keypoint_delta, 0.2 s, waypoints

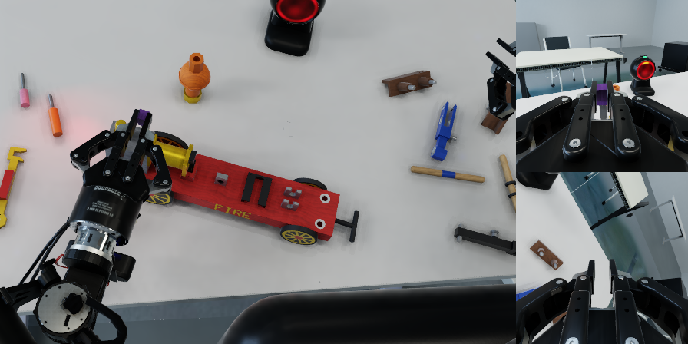R 459 641 518, -14 47 87, 42 -77 48, 19. L -40 702 391, 23 1 97, 97 2 -23, 14. Camera 883, 15 89 42, 99 -16 0

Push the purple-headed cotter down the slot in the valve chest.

R500500500498503498502497502 L500504496487504504514504497
